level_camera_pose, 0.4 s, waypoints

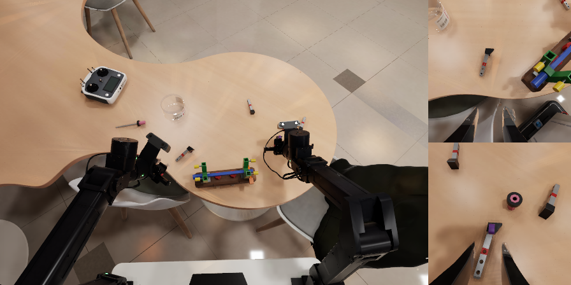R 258 814 444, -2 67 74, 100 0 3, 27. L -172 707 305, 37 79 49, 80 0 -61, 27. Camera 877, -1 88 48, 100 1 0
R565703361498567574600500503027 L457677326537579549580500439027

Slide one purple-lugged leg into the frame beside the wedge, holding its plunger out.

R564706364498567574600500503026 L457677326537579549580500439028
